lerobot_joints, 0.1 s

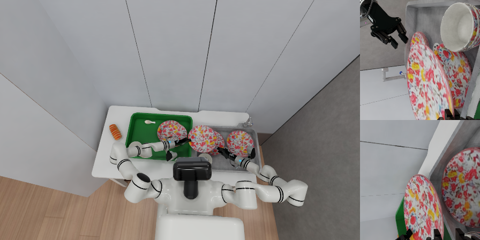R joints 3 57 -145 -94 12 -31 126, 308 -198 183, 56 70 -44, -28 -34 -90, 27. L joints -40 -81 162 79 145 -21 -106, 374 7 161, 38 -83 -41, -9 41 -91, 3. Camera -120 48 1435, 46 3 -89, 6 -100 0
{"right_j1.pos": 3.1, "right_j2.pos": 57.3, "right_j3.pos": -144.5, "right_j4.pos": -94.1, "right_j5.pos": 12.2, "right_j6.pos": -31.4, "right_j7.pos": 125.9, "right_grip.pos": 45, "left_j1.pos": -39.9, "left_j2.pos": -81.0, "left_j3.pos": 162.3, "left_j4.pos": 79.1, "left_j5.pos": 144.7, "left_j6.pos": -21.2, "left_j7.pos": -106.5, "left_grip.pos": 5}

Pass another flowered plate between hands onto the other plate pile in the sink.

{"right_j1.pos": 3.1, "right_j2.pos": 57.3, "right_j3.pos": -144.6, "right_j4.pos": -94.1, "right_j5.pos": 12.2, "right_j6.pos": -31.4, "right_j7.pos": 125.9, "right_grip.pos": 47, "left_j1.pos": -40.0, "left_j2.pos": -80.9, "left_j3.pos": 162.3, "left_j4.pos": 79.2, "left_j5.pos": 144.6, "left_j6.pos": -21.3, "left_j7.pos": -106.6, "left_grip.pos": 0}
